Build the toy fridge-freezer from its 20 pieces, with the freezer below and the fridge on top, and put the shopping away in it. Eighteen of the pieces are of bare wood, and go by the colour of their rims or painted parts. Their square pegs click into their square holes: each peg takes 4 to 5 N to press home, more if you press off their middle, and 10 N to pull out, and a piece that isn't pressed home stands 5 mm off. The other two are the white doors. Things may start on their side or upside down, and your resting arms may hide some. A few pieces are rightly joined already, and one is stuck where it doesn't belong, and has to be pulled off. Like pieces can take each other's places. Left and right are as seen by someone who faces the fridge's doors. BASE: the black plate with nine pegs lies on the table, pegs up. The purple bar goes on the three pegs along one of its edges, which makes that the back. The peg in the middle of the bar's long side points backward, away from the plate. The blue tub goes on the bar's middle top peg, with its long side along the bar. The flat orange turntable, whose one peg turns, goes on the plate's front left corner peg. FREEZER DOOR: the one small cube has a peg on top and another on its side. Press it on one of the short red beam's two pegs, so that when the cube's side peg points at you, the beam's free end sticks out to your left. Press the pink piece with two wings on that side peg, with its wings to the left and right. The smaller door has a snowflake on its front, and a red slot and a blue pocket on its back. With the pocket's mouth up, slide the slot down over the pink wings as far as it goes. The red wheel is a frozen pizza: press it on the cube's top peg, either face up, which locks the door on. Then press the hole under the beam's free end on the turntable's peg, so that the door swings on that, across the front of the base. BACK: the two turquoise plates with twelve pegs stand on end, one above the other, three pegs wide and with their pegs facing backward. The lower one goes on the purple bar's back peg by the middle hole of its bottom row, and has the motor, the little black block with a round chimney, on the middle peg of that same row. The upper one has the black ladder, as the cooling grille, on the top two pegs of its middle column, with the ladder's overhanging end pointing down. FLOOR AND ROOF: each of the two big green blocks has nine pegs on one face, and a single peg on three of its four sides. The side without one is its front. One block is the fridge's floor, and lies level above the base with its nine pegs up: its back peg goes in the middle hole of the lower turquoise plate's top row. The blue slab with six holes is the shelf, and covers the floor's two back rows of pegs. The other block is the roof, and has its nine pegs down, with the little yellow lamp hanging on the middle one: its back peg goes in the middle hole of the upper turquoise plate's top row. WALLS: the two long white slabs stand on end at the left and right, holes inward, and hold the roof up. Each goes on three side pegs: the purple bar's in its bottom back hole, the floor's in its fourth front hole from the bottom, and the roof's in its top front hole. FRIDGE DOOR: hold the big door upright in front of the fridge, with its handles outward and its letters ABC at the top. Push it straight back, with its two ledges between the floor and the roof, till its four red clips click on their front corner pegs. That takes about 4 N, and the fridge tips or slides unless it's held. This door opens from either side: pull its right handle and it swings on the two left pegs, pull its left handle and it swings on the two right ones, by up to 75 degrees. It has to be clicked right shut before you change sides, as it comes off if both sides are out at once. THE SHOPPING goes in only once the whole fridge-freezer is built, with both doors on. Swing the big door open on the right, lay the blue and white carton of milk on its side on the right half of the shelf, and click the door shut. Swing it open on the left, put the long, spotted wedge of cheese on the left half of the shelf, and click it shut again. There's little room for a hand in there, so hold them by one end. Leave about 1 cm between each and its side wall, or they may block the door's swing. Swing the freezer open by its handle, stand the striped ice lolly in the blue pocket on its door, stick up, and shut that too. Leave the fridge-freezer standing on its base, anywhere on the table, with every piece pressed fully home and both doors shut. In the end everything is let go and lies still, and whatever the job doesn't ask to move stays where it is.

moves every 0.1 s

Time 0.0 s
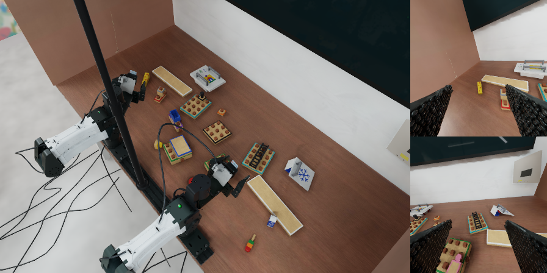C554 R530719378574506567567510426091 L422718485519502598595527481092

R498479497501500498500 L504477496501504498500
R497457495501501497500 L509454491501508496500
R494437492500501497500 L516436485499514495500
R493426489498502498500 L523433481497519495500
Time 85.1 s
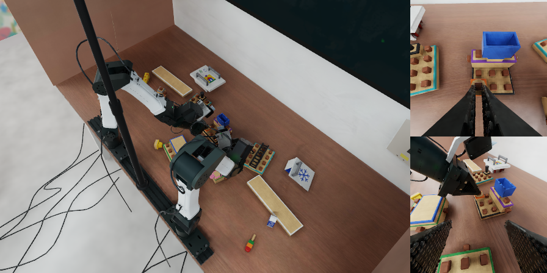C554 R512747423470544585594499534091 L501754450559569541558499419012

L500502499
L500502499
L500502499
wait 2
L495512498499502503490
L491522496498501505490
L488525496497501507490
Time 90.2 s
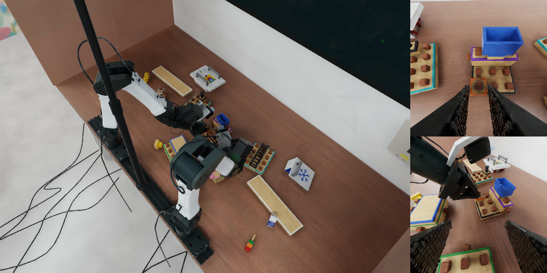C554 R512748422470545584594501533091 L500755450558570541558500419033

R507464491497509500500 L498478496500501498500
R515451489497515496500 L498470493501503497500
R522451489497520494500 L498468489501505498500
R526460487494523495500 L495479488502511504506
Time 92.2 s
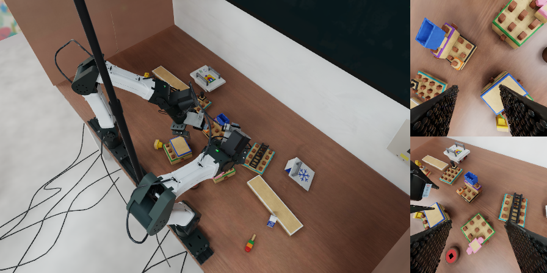C554 R521726404509567574598509480091 L484741433537593505467518407073

R509481504503502494500 L492507482503528512506
R509481504503502494500 L492507482503528513508
R508481504503502494500 L492507482503527513505
R508481504503502494500 L492506483502527512500
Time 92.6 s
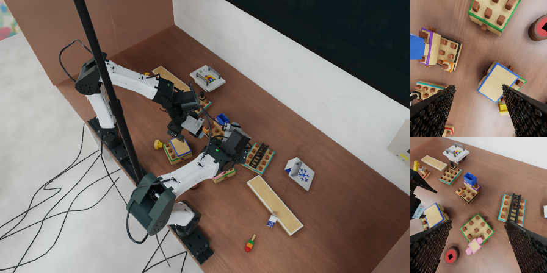C554 R522726404510567574598508479091 L481741429525597501444516419081

R507483503503501495500 L491506483502527512500
R505485503503501496500 L491506483502527513500
R505485503503501496500 L491507483502527513500
R505485503503501496500 L491508483501527513500
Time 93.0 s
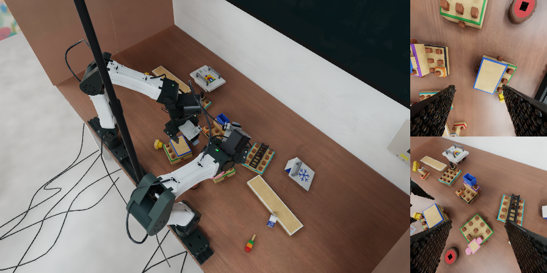C554 R522725404510567574597508479091 L478740425513599500424509435081

R505485503503501496500 L490509484501526513500
R505485503503501496500 L494509487500520509500
R504489503502500497500 L496512491500514506500
R503495502 L495515494499510505500
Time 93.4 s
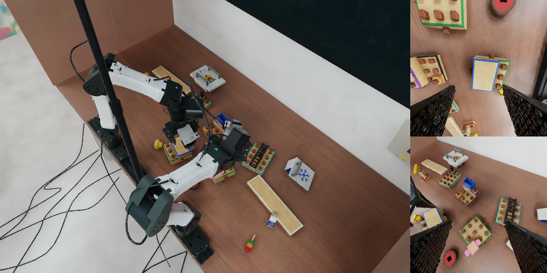C554 R523722405512565575598506479091 L477740423507600500414506449081

L494517494499508506500
R501502500 L492520495499507506500
R501502501499500500500 L491522494499506507500
R501503501 L489523495499506507500
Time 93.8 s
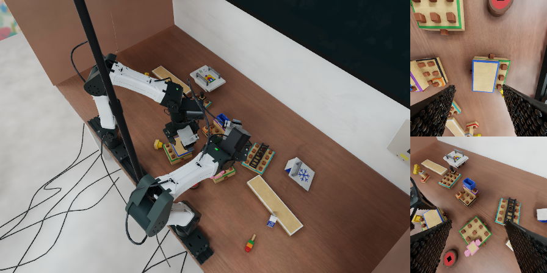C554 R523722405513565575598506479091 L477741423506600500412505452081

R501503501 L489522495499505507500
R501503501 L489519496499504507500
R501503501 L491517496499504506500
R501503501 L491516496499504506500
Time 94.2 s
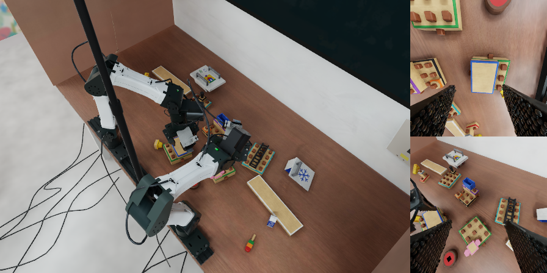C554 R523722405513565575598505479091 L476742422505600500412505453081

R501503501 L491516496499503506500
L491516496499503506500
L491516496499503506500
L491516496499503506500
L491516496499503506500
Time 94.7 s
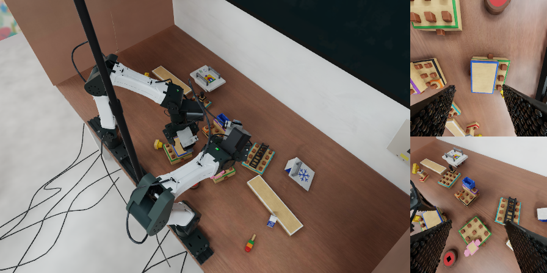C554 R523723405513565575597506479091 L476743422505600500411504454082

L491516496499503506500
L492513497499503505500
L496507498499502503500
L498503498
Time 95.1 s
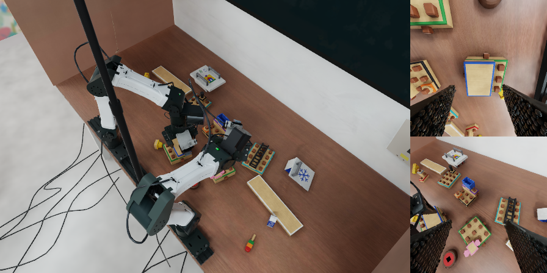C554 R523723405513565575597506479091 L474746422500600500410500456082

L499502499
L499502499
L499502499
L499502499
L499502499
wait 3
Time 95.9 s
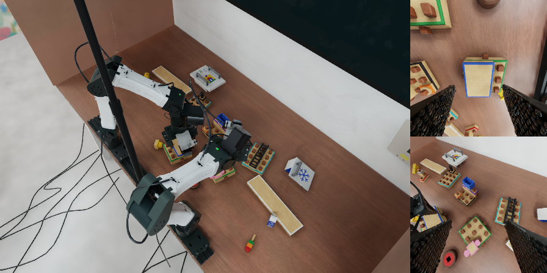C554 R523723405513565575597506479091 L474746421500600499410499456082

L500506499
L500512498499500501500
L499516499
L499515499
